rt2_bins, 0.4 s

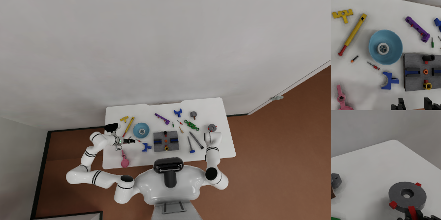R 320 -417 67, 68 -33 -65, -45 -89 -1, 12. L 262 252 332, 7 -30 -95, -1 -95 30, 38. Camera 74 11 1396, 36 -2 -93, -10 -100 -1

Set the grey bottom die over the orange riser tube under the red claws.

0 125 151 137 153 108 131 255 117 99 111 91 124 131 90
